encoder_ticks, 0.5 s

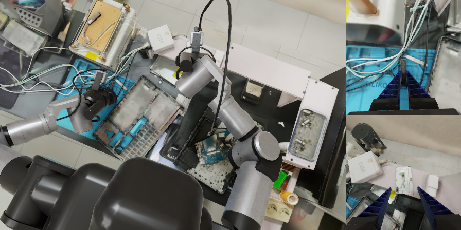R joints -72 -21 55 -74 -38 70 -43, 539 24 157, 55 18 -82, 31 -95 -1, 75. L joints -1 64 -37 -116 11 49 25, 328 322 16, 56 3 -83, 5 -100 0, 16. Camera 180 -25 1123, 12 5 -99, 35 -94 0
1230,1808,2677,1210,1615,2840,1560,75,2033,2771,1629,727,2169,2606,2336,16

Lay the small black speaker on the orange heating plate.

1230,1808,2677,1210,1615,2840,1560,76,2055,2809,1648,659,2179,2639,2319,0
